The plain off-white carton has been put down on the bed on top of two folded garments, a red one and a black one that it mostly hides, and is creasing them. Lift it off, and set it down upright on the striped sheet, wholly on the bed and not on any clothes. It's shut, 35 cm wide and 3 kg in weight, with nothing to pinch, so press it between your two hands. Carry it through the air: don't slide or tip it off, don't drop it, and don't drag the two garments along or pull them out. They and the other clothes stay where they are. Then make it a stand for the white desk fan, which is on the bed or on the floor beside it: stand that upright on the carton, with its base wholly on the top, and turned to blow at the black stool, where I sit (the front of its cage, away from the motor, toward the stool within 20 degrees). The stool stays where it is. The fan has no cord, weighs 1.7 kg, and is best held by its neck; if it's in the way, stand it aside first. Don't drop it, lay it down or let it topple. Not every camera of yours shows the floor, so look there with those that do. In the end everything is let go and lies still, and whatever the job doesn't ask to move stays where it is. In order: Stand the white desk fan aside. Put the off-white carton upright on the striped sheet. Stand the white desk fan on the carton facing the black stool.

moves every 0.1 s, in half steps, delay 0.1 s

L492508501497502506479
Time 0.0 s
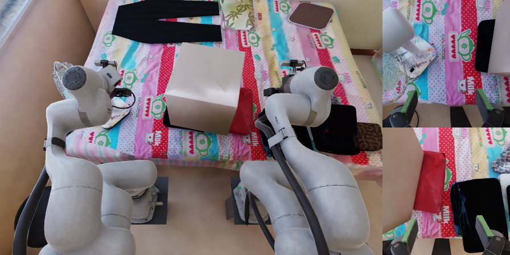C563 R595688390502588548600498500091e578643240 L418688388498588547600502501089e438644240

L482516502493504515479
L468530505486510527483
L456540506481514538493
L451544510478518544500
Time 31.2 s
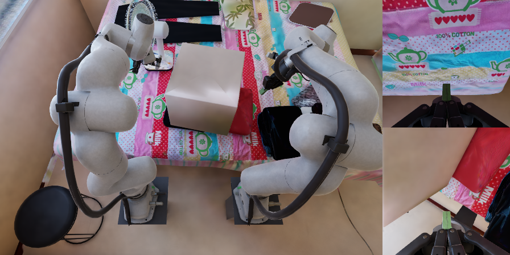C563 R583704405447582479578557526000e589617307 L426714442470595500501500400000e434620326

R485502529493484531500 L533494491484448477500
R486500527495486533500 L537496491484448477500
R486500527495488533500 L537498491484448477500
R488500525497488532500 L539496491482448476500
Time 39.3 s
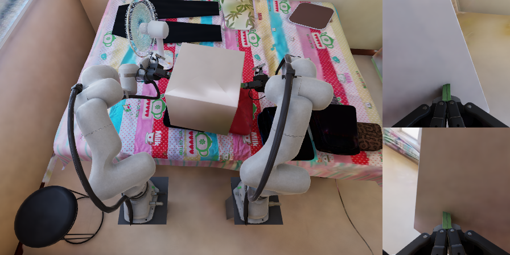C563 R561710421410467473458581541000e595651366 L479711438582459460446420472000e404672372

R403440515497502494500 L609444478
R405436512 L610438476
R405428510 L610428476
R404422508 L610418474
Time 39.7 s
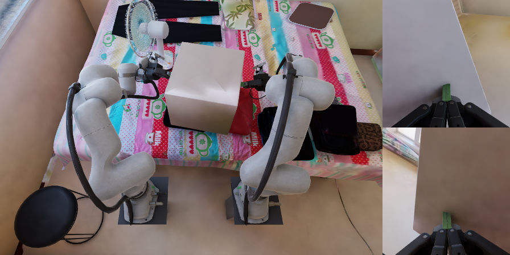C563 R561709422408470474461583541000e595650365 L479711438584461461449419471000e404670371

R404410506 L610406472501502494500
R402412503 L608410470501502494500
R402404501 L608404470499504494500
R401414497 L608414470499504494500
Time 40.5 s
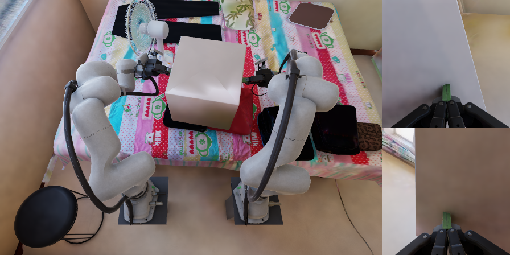C563 R561700423408471476463583541000e595645361 L479702439584462462449420468000e404664368

R381410492501494506500 L585410466495502494500
R381420492498494504500 L588420468495502494500
R371416491498494504500 L577416467495500494500
R377422493498494504500 L584420469495502494500
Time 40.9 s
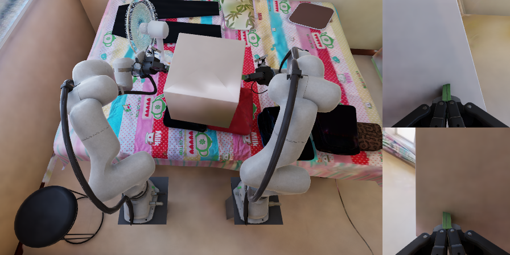C563 R559697423408470475462583541000e594643359 L476699438585463464451420467000e403660366

R357424493498492504500 L563422464497496494500
R363430492500492504500 L569426466497498494500
R371434491500492504500 L577428467497500492500
R358436488500492504500 L563430464499496492500
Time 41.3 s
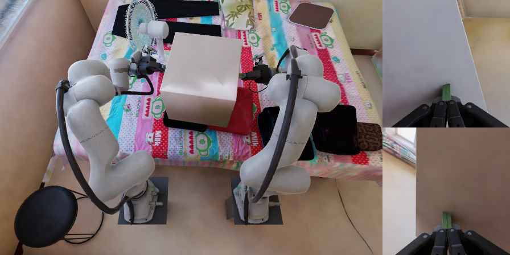C563 R555695424408470474462583541000e593642359 L472697437587463466452419466000e401658364

R368438488500494504500 L573432467499498492500
R374438487500494504500 L582432469499500492500
R358438486498492504500 L565434466501496492500
R366438486498492504500 L573436467501498490500
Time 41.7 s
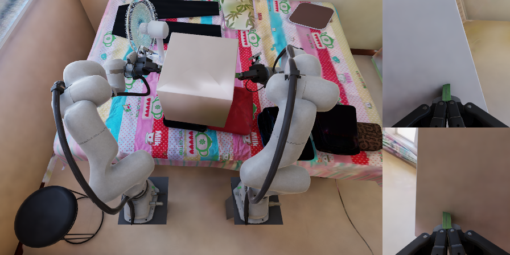C563 R551695424408470474461583540000e591641359 L468697437588463469454418466000e399656362

R372438487500492504500 L580436469501500490500
R356440485500492504500 L563436466503496490500
R364440486500492504500 L572436470503498490500
R372440485500494504500 L580434469503498490500
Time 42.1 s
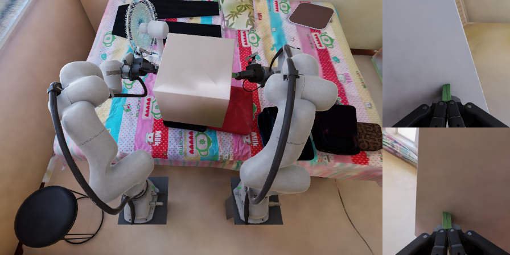C563 R546695425409469473460583540000e590641359 L463697436589463472455418465000e398655360

R356440483500492504500 L563434468503496490500
R366440484500492504500 L574434469503498490500
R372440483500492502500 L580434469503500490500
R356440483500492502500 L563434468505496490500
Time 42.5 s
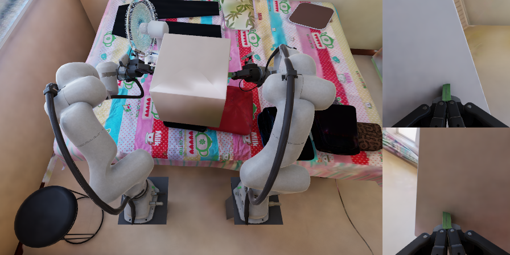C563 R542695425409468472459582539000e588641359 L458697436590463476456418463000e396654358

R366440482500492502500 L574434469505498490500
R372440481500492502500 L580434469505500490500
R356440481498492502500 L563434466505498490500
R366440482498492502500 L574434469503500490500
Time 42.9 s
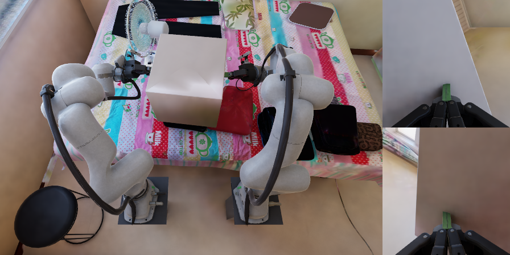C563 R538695425410468471459582539000e587641359 L455697435591464478458418462000e395653356

R372440481498494502500 L580434469503502490500
R356440481500492502500 L563434468505498490500
R366440480500492502500 L574434469505500490500
R372440479500494502500 L580434471505502490500
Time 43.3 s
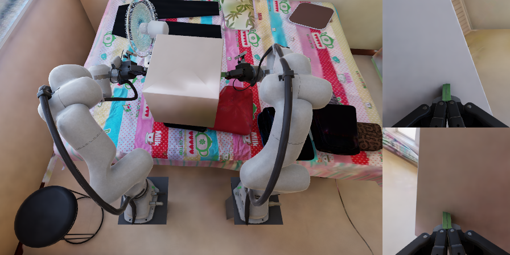C563 R534695425410468470458582538000e586641359 L450698434591464481459418460000e394652354

R356440479500492502500 L563434468505498490500
R366440480500492502500 L574434469505500490500
R372440479500494502500 L580434471505502490500
R356440479500492502500 L565434468505500490500
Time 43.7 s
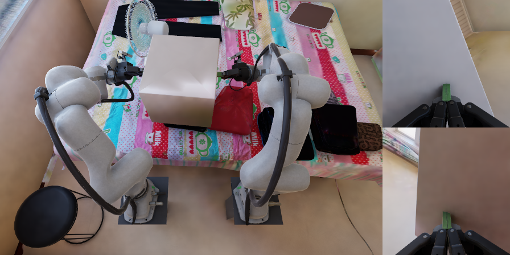C563 R529695425410468469457582538000e584641360 L445698434592464485461417459000e393651352

R366440480500492502500 L574434469505500490500
R372440479500492502500 L582434471505502490500
R358440478500492502500 L565432468505500490500
R366440480500492502500 L576432471505502488500
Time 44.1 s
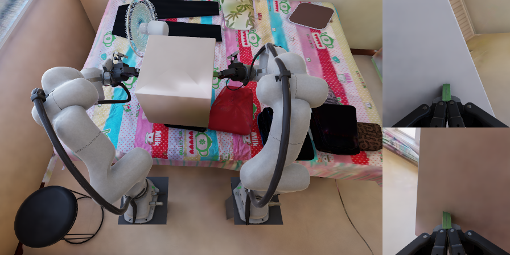C563 R525695425411468468457582537000e583641360 L442698433593465488463417458000e392650351

R372442479500494502500 L582432471505504488500
R358442478500492502500 L566434470507500487500
R366442480500492502500 L574434471507502489500
R372442479500492502500 L582434473507504489500
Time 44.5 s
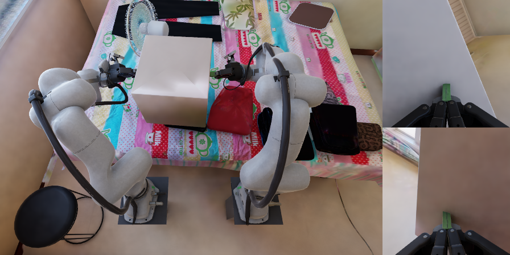C563 R521695425411467468456582537000e582641360 L437698433593465491465417457000e391649349

R356444479500490502500 L566432470507500489500
R366444480500492502500 L576432471507502487500
R372444481500492502500 L582432471507504487500
R358444480500492502500 L565432468507502487500
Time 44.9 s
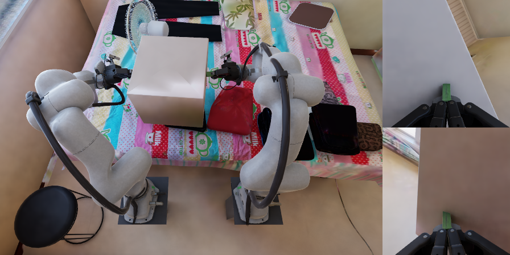C563 R516695425412467467456582536000e580641360 L433698432594465495467417455000e389649348

R366444482500492502500 L576432469507504487500
R372446483500492502500 L582432471507506487500
R356446483500490502500 L566430470507502487500
R366446484500492502500 L576430471507504489500
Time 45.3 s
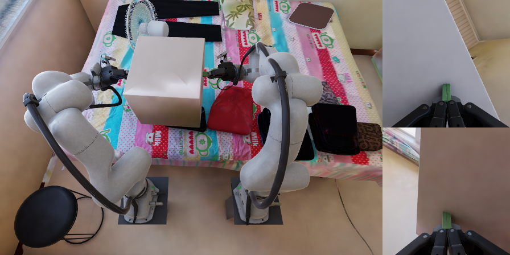C563 R512695425412466466455582536000e579641360 L429698432594465497468417454000e388648346

R346448485500490502500 L555430469507500489500
R356448485500490502500 L566430470507502489500
R368448486500492502500 L578430471507506487500
R356450487500490502500 L568430470507504487500
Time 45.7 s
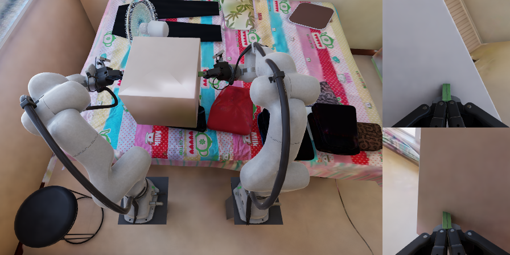C563 R506694424413466465454582535000e577642360 L422698431594466502471417453000e387648344

R369450490500492502500 L578430471509506487500
R348450489500490502500 L559430469509502487500
R358450488500490502500 L568428470509504487500
R368450488500492502500 L578428471509506487500
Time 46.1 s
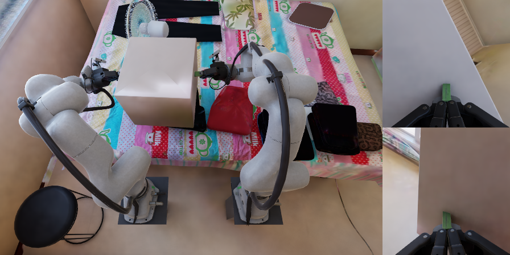C563 R502694425413466464454582534000e576642360 L418699430594467506473416452000e386647343

R356450487500490502500 L566428470509504487500
R366450488500492502500 L578428473509506487500
R348448487500490502500 L558428471509502487500
R358448486502492502500 L568428472509504485500
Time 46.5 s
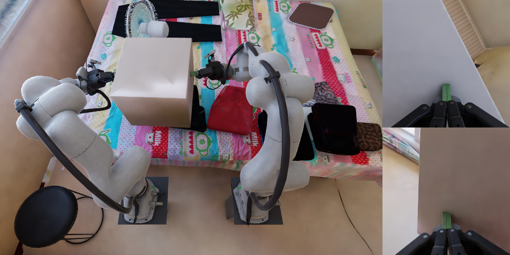C563 R496694425414466463453582533000e574643361 L412699430594467510476416451000e385647341

R368448486502492502500 L578426473509508485500
R356450485500490502500 L568426472509506485500
R366448486500492502500 L578426473509508487500
R346448487500492502500 L558426473511504487500
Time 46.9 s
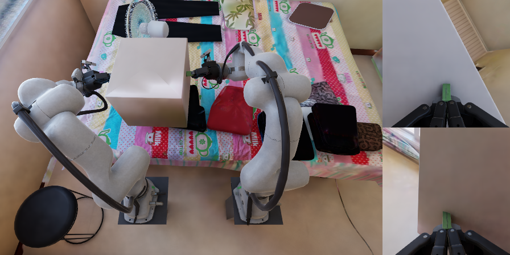C563 R491694425414466462453582533000e572644362 L407699429593467514478416450000e384647339

R356448485500492502500 L568426474511506487500
R366448484500492502500 L578426475511508487500
R354448483500492502500 L566426474511506487500
R366448484500492502500 L576426477511510487500
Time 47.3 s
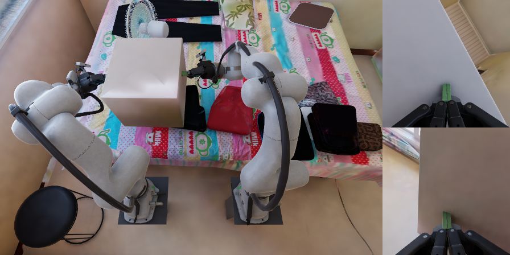C563 R486694425415465460452582532000e570646363 L402699428593467518480416449000e383647338

R346448483500492502500 L558426475511506487500
R356448483500492502500 L568424476511508487500
R366448482500494502500 L578424479511510487500
R354448481500492504500 L566424478513508487500
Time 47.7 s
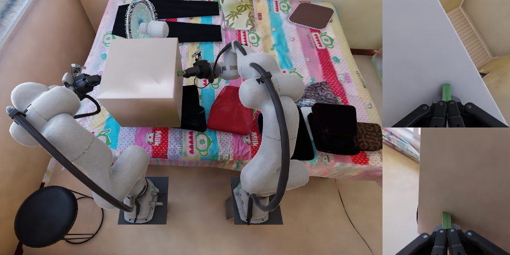C563 R481695425416465459451582531000e569647364 L397699427592468522483416449000e382647336

R364446482500494502500 L577424481513510487500
R370446481500494502500 L583424483513512487500
R354446481500494502500 L567424480513510489500
R362446480500494502500 L575422481513512489500
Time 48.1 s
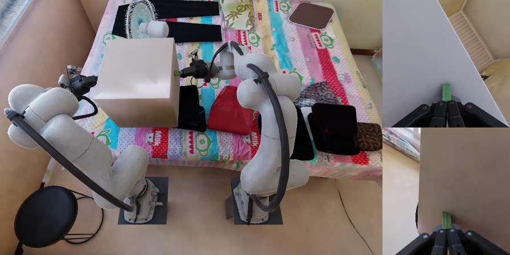C563 R478695426416465458451581531000e567649365 L393699426591468525484416448000e381647335

R368446480500494502500 L581422483513514489500
R352446479500492502500 L565422482513510489500
R362446480498494502500 L575422483513512487500
R368444480498494502500 L581422485513514487500
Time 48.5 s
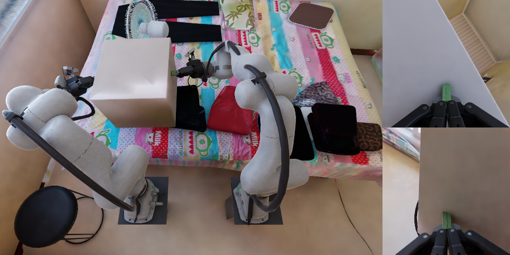C563 R473695426417465457450581530000e566650366 L389699425590468528487416448000e380647334

R353446477498494502500 L567422484513510487500
R362444478500494502500 L575424485513514487500
R368444478 L581424487513514487500
R351444475500494502500 L565424484513512487500
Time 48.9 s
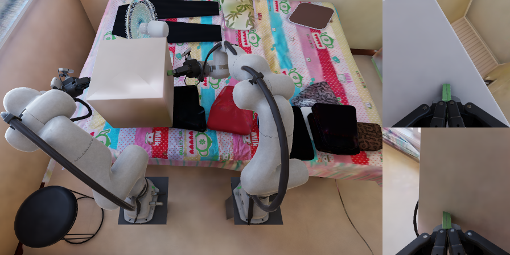C563 R469695426417465456450581529000e564652367 L384699425589469532489416447000e379647333

R359444476498494502500 L573424486513514487500
R365444476 L579424487513516487500
R351444475498494502500 L565424486513512487500
R359444474 L573424490513514487500
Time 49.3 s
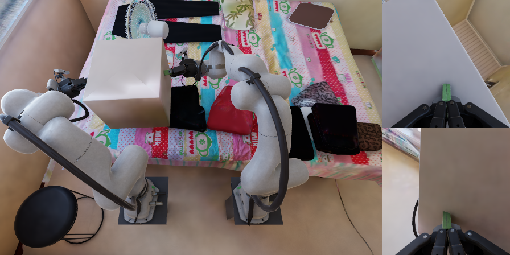C563 R464695427418464455449581528000e562654367 L380699424588469535492416447000e379647332

R367444474 L580424491513516487500
R351444473500494502500 L565424488513514487500
R359444474 L574424491513516485500
R365442474 L580424493513516485500
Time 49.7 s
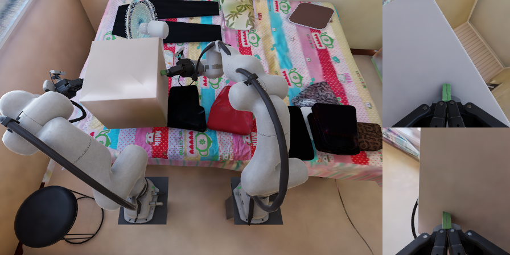C563 R461695427419464454449581528000e561656368 L376699423588470538494416446000e378647331

R351444473 L563426490513514485500
R359442472 L572426494513516485500
R365442472 L578426495513518485500
R375442469 L588426496513520485500
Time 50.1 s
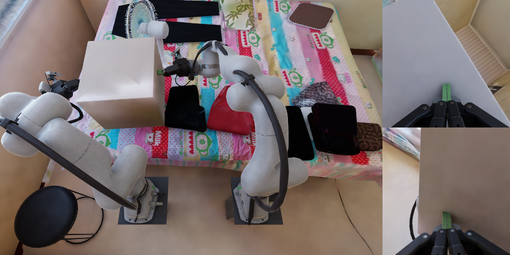C563 R456695427419465453449581528000e559658369 L372699422586470541497416446000e377647330

R359442470498496502500 L570428496513516485500
R363442470498496502500 L574428497513518485500
R365442470 L576428497513518483500
R375442467 L586428498513520483500
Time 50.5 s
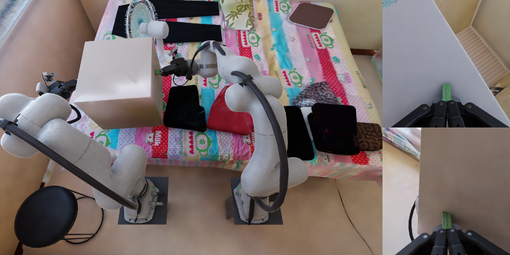C563 R453695428419465453448581528000e558659370 L369699422586471543498416446000e377647329

R356442466498496504500 L568428498513516483500
R363442468498496502500 L572428498513518483500
R364442466 L576426497513518485500
R374442465 L584426499513520485500
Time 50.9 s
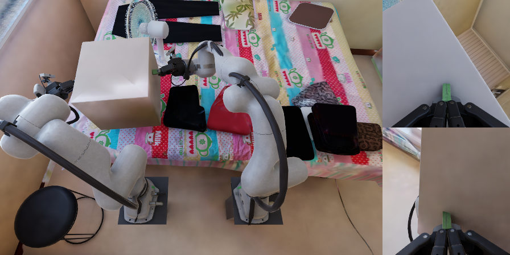C563 R450696428420464452448581527000e556662370 L366699421584470545500416446000e376648328

R360450466498496502500 L570434498513518485500
R364448466 L574434499513518485500
R366446466 L578434501513518485500
R374444463 L585432503513520483500
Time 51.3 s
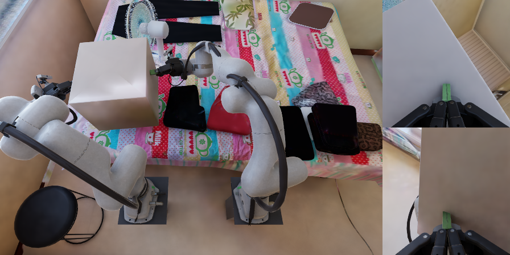C563 R447697428420464451447581526000e555664371 L363700420584471546501416446000e375649328

R360448464496496502500 L568438502513516485500
R364446464 L573436504513518485500
R366444464 L577434503513518485500
R376442463 L585432505513520485500
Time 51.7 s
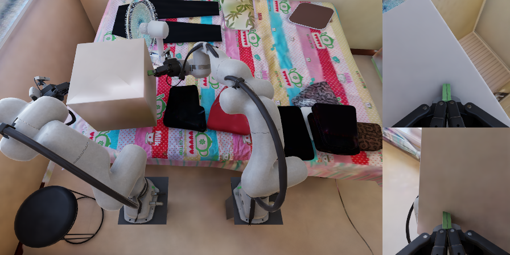C563 R444698428421464451447581526000e553667372 L360701420582471548502416446000e374650327

R370460463 L577452505513518485500
R360476464498496504500 L567472504513516485500
R362474464 L569470506513518487500
R368466461 L575460507515518487500
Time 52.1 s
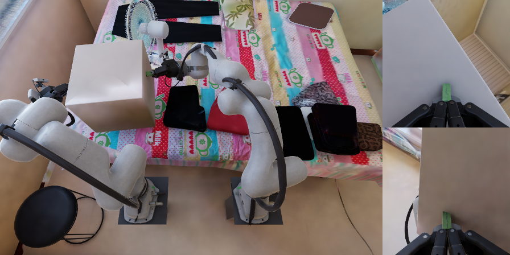C563 R441701428421463450447581525000e552670373 L357704419581470550502415447000e373652327

R376478463 L581472509515520489500
R382490464 L585488511517520488500
R387500466 L589502510517520488500
R388510464 L591512508517522490500
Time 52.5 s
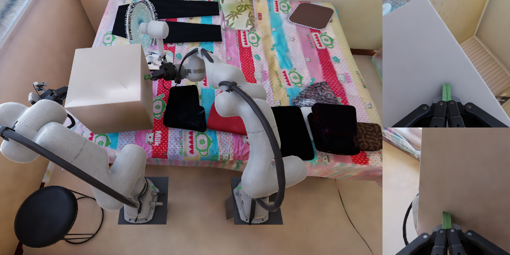C563 R439709429422462451446581523000e550678374 L355711419580469552501416447000e369657328

R392508463 L593512506515522493500
R394502461 L593504506515524493500
R394492461 L595494506515524493500
R396484461506498501500 L595486508515524493500
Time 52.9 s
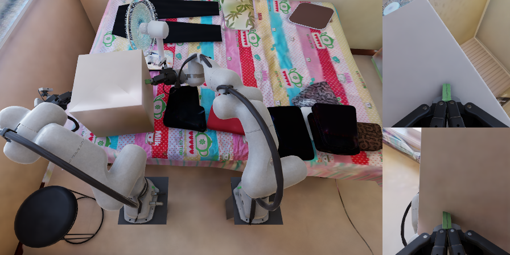C563 R439717429421462452447582522000e549684375 L355719419579468552501415447000e367662329

R396476459506496501500 L595478508516524495500
R398470457506496501500 L595476506516524495500
R395484453508496501500 L597488505516524495500
R395500449506496501500 L597504505514522495500
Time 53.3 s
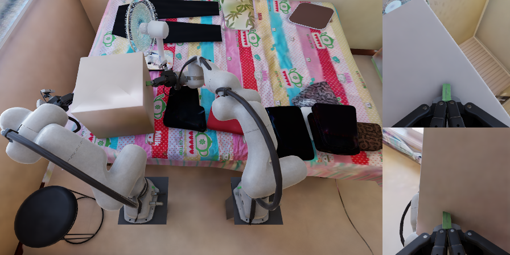C563 R439720430422461452446581522000e549689376 L355722420580467550500416445000e366666331

R403518450506496499500 L587520504514522495500
R411534452506496499500 L575536505512520495500
R432526458508498497500 L546534502510518497500
R448518462508498495500 L522532498508516499500
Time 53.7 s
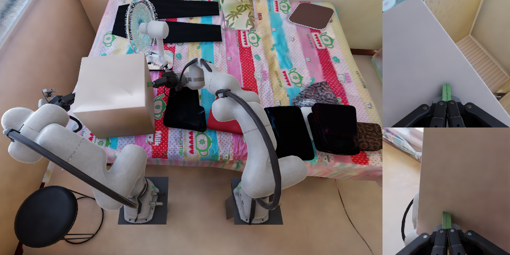C563 R440722430423458452443579522000e549691376 L356722420581464546496418443000e365668332

R465516467507498491500 L506530497506514499500
R465516467507498491500 L506530497502510502500
R477516470507498491500 L496526496500508500500
R488516473507498491500 L488522495
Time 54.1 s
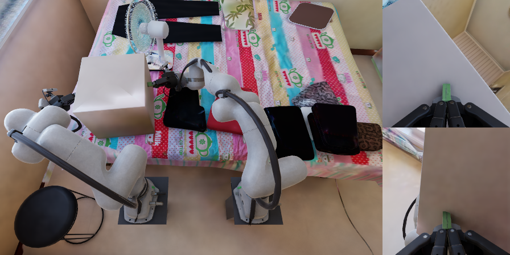C563 R440722430423458452443579522000e549692376 L355723419583463542494420441000e364673333

R496514476507496491500 L482516496
R500514478505496492500 L476510498
R506514479505496492500 L474506498
R510514481505498492500 L474504496
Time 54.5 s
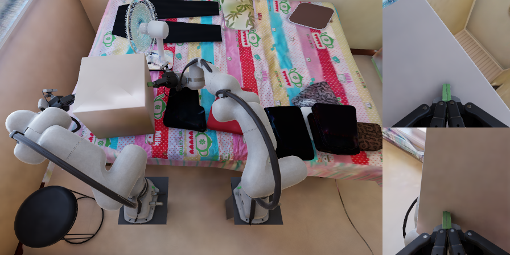C563 R441723430423458451443579523000e549692377 L353724419584463540493419441000e363676333

R515512483505498492500 L473502494
R519510482505498492500 L471502493
R519508482503496492500 L473502492
R514506479503496492500 L479504494
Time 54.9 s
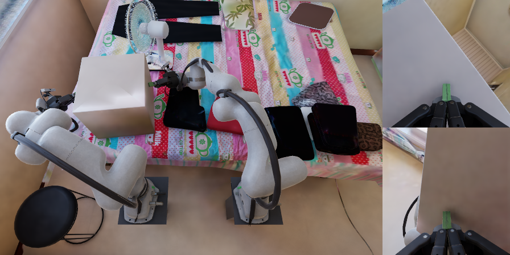C563 R443723431423459451443579523000e550692377 L351724419584464540493419441000e362678333

R508506477503496494500 L484504495
R504506476503496494500 L488504497
R504506476503496494500 L490502497
R502506476503496492500 L492502497
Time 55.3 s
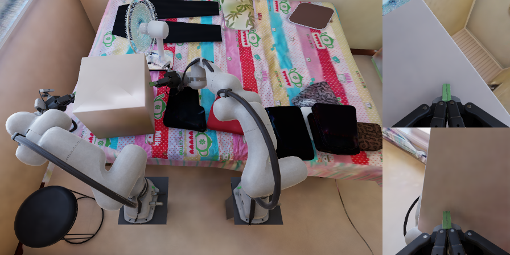C563 R444723431423459451443579523000e550691377 L350724419584464540493419441000e362679333

R502506478503498494500 L492502499
R503506484 L492502499
R501508490 L494500499
R502512496 L496498500
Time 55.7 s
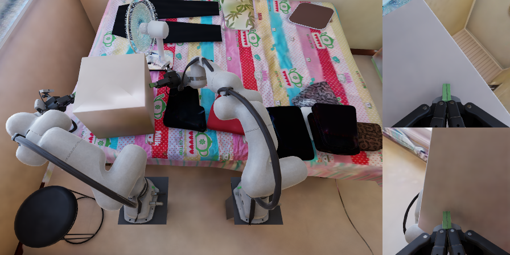C563 R444723428423462449444579524000e551688377 L349725418584463540493419441000e361680332

R500512502 L498496502
R498510504 L500496504
R496504504 L500496504
R494500505
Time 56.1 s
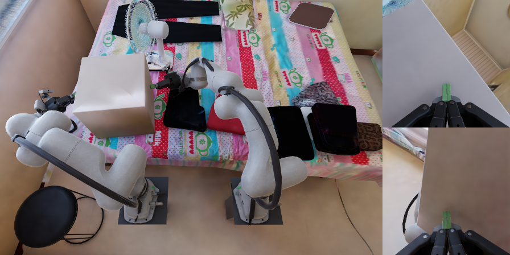C563 R444724428422462450445580524000e551687377 L349725418583462540492420441000e361680332

R496498504
R496498502
R496498502
R496498502
R496500502
R496500502
R496500502
R496500502
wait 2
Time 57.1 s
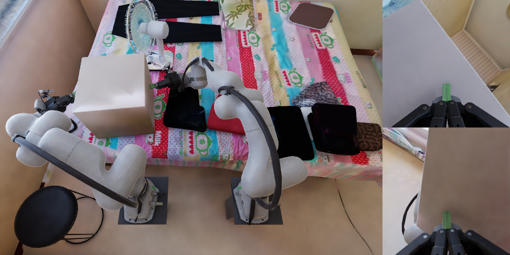C563 R444724428422463450445580525000e551687377 L349724419583462540492420441000e361680332

hold
hold
hold
hold
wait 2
